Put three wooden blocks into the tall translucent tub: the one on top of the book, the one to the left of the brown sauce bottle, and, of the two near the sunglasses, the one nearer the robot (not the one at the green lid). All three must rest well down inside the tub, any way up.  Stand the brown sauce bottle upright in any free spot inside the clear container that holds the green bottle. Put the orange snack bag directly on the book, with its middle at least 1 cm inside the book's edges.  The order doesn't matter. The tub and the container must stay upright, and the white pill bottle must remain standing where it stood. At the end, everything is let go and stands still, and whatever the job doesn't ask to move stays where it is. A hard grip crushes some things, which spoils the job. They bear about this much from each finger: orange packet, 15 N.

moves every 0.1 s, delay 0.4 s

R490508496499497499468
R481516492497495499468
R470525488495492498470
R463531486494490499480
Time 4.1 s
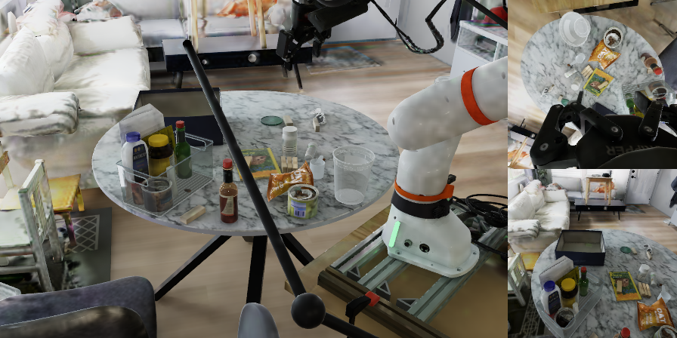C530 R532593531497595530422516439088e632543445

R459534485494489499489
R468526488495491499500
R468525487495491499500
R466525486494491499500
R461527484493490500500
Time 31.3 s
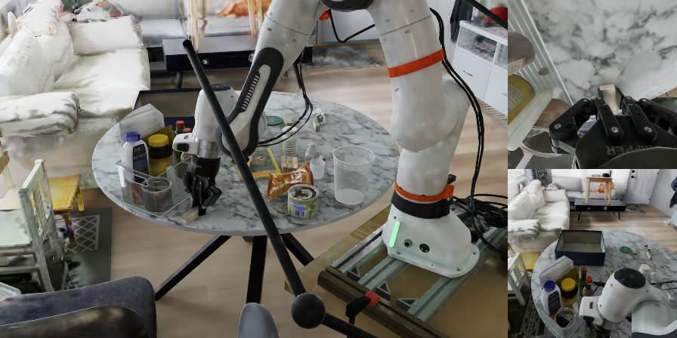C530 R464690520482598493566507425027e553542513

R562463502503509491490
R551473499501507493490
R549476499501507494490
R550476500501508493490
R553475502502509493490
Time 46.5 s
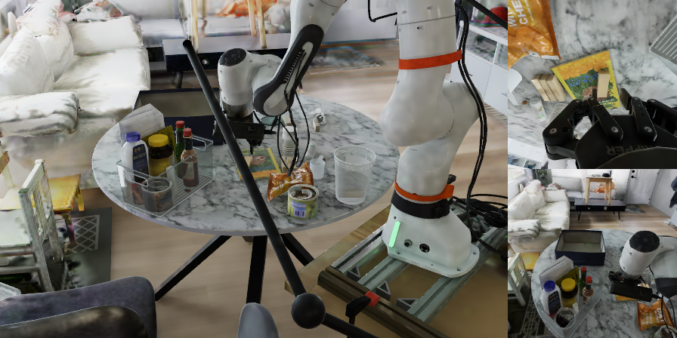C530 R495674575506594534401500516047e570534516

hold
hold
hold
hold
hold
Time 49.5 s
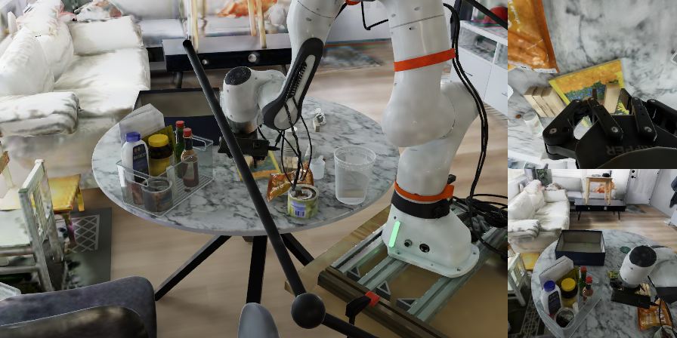C530 R498686575506594534401500516047e565539523

R493507504
R495506503
R498504502500500500467
R500501501500500500467
R501499500501500500470
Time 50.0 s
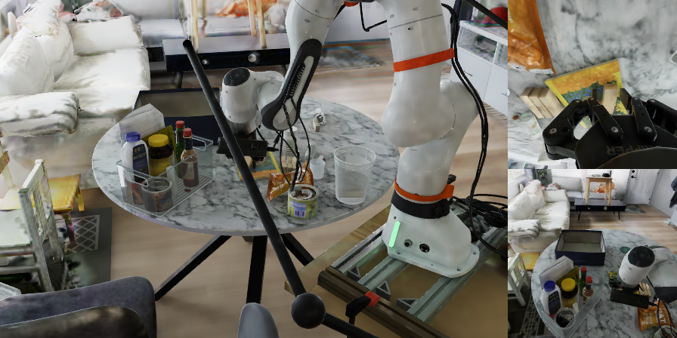C530 R496687576505594534401500516047e564540523

R502498499501500500479
R503499498500500499488
R503499498500500499488
R503499498500500499488
R503499498
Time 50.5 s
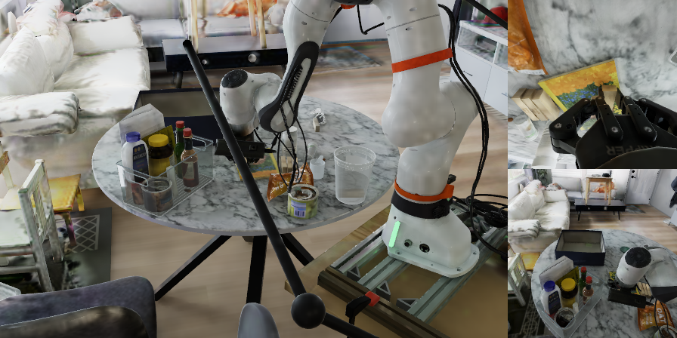C530 R495689577505594534401499516025e563542525

R503499498
R503499498
R503499498
R503499498
R503499498
R503499499
R502499499
R502499499
R502499499
R502499499
hold
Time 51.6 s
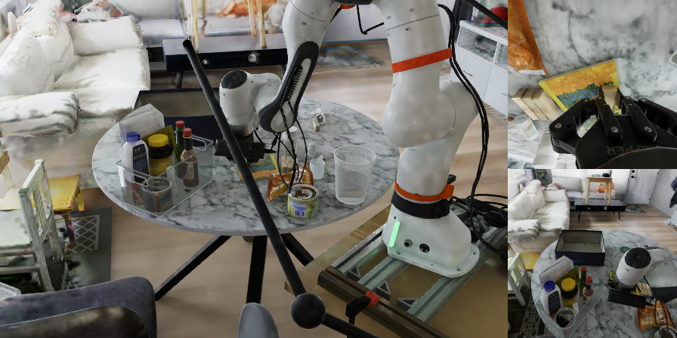C530 R495689577506594534401500516025e563542525

hold
hold
hold
hold
hold
hold
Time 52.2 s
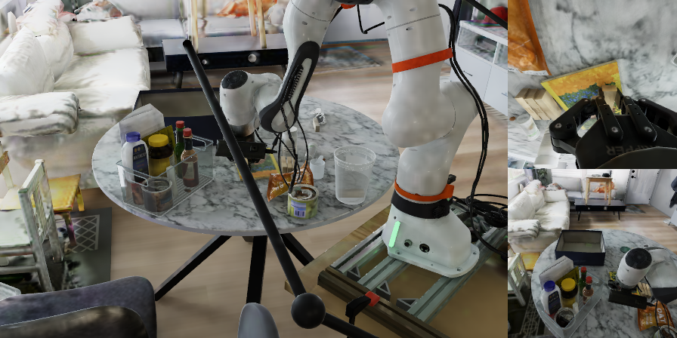C530 R496688576506594534401500516025e563541524

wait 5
R499487501498500501490
R499475500496500501490
R501453499492500502490
R506437497490500502490
R520431490487500502490
R533431484486500503490
R543447478487499502490
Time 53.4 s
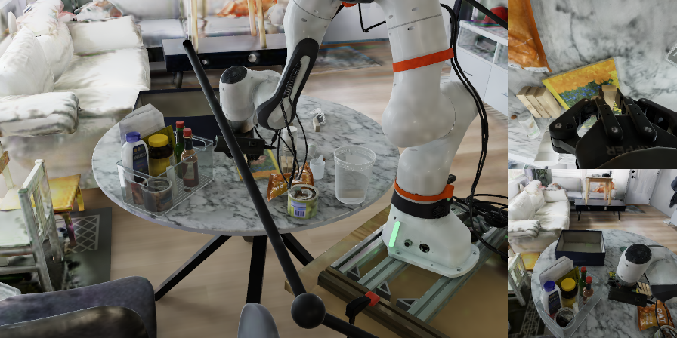C530 R495685576505595531401500517025e565540522

R548462476489499502490
R549473474490499501490
R536484481493499501490
R535486482493500501490
R536486482493500501490
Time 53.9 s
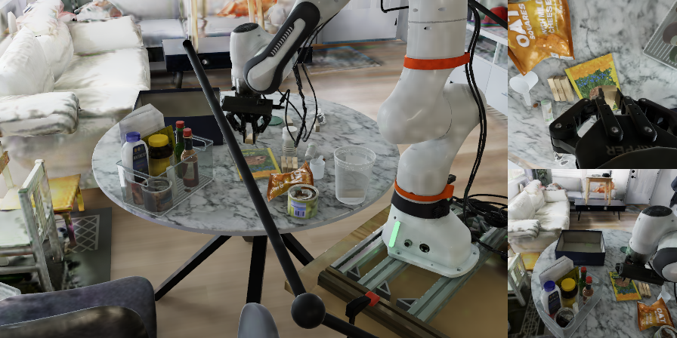C530 R501663573501599512402499518025e577529509

R541484481491500501490
R533486488494500501490
R534484488494501501490
R535483485493501501490
R539482481491501502490
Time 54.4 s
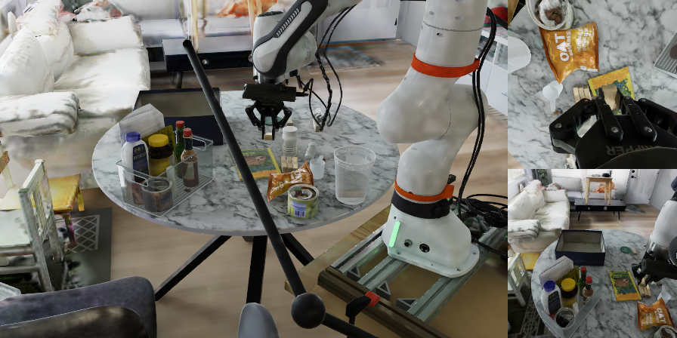C530 R515657564499600499401500517025e584525494

R531485487494501501490
R532484486494501502490
R533484483493501502490
R538483480491501502490
R530486486493501501490
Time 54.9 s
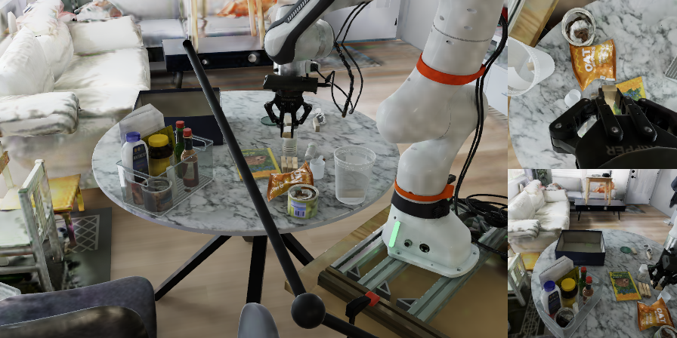C530 R527652557498599488402500517025e590524484

R531485486493501501490
R533484485492501501490
R538483483491501502490
R531486489494501502490
R533486488493502502490
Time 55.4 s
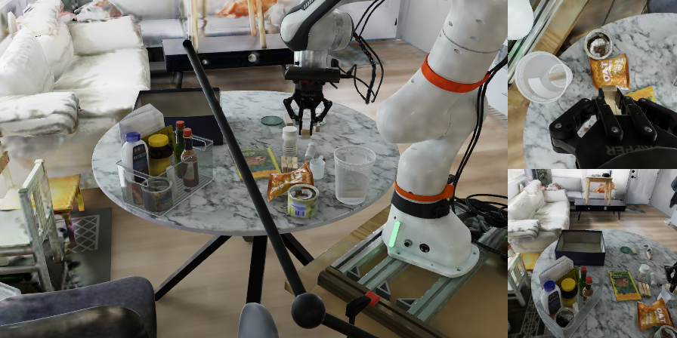C530 R539647550495597477402500517025e595524475

R536486486492502501490
R541485483490502501490
R533488490494502500490
R535491491494502500490
R535493491494501498490
